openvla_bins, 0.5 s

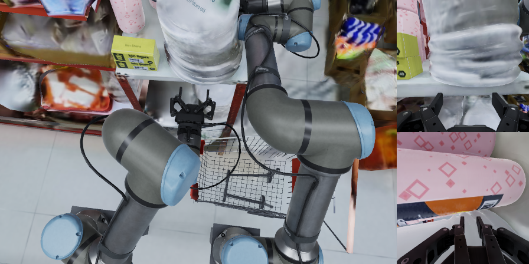R 61 -412 977, -91 -5 41, 37 33 87, 27. L -13 -147 991, 10 -93 35, 100 10 -3, 88. Camera 893, 0 -29 -96

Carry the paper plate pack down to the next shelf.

120 133 128 128 128 128 78 129 121 130 128 128 128 255
